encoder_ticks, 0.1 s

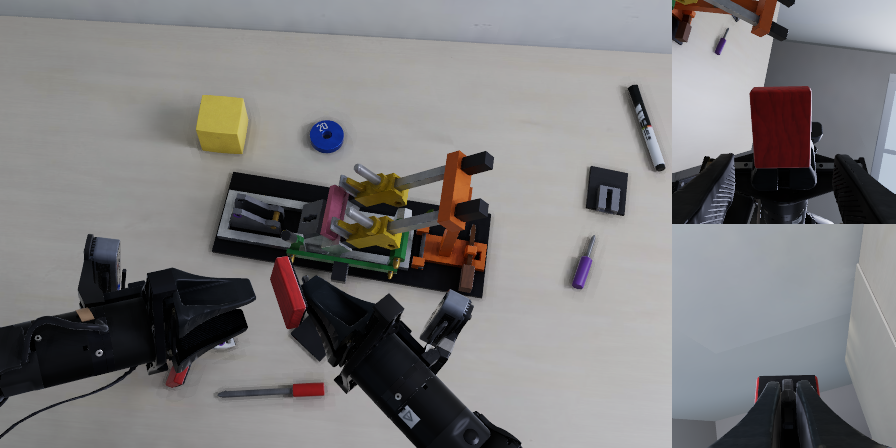R joints 66 78 -30 25 -45 88, 219 26 282, 66 75 1, -21 20 -96, 9. L joints -5 51 -35 -79 59 -2, 191 101 307, 41 -87 -27, 20 -20 96, 55. Camera -1 -14 951, 40 4 -91, 10 -99 0
2804,2932,1703,2333,1533,3054,9,1995,2632,1648,1155,2720,2023,55

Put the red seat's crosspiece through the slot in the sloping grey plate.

2804,2932,1699,2327,1525,3060,0,1929,2663,1650,1124,2659,2046,56
